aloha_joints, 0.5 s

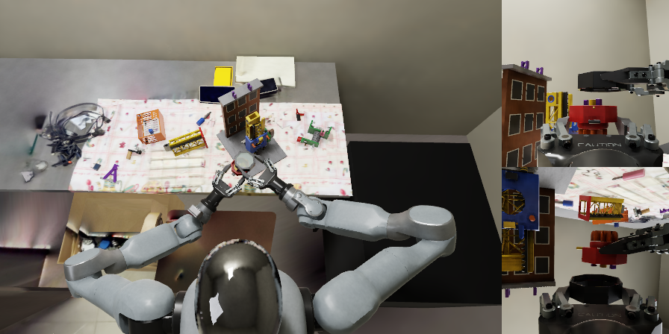R joints 18 32 -88 115 -118 -32 -19, 496 -8 213, 66 75 1, -75 66 -1, 72. L joints 27 -40 49 -100 -40 -39 -18, 498 13 154, 72 -65 23, -67 -74 -1, 65. Camera -1 -19 1221, 43 -1 -90, -2 -100 0
[0.474, -0.700, 0.853, -1.743, -0.698, -0.684, -0.311, 0.64, 0.319, 0.551, -1.539, 2.005, -2.058, -0.561, -0.327, 0.72]

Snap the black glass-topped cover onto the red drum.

[0.474, -0.700, 0.853, -1.743, -0.698, -0.684, -0.311, 0.23, 0.234, 0.573, -1.441, 2.014, -2.090, -0.509, -0.359, 0.31]
